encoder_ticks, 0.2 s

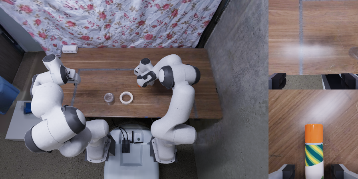R joints -10 35 22 -125 -31 154 -58, 520 -103 29, 0 0 -100, 64 77 0, 49. L joints 11 -25 18 -150 9 125 68, 341 441 287, -2 -1 -100, -2 -100 1, 78. Camera -198 -36 1257, 46 1 -89, 1 -100 -1
1936,2442,2304,621,1698,3806,1388,49,2175,1767,2251,338,2154,3474,2825,78

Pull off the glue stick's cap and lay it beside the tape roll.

1946,2459,2291,629,1687,3819,1397,51,2175,1767,2251,338,2154,3474,2825,78
